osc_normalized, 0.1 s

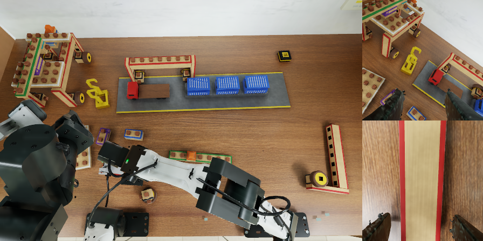R 168 213 18, 3 26 -97, 100 -6 1, 54. L 226 286 358, 83 29 -48, 48 -81 33, 38. Camera 60 36 785, 36 1 -93, 0 -100 -1

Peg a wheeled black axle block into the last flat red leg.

[0.000, 0.002, 0.003, 0.000, 0.000, 0.000, 0.75, 0.000, 0.000, 0.000, 0.000, 0.000, 0.000, 0.20]
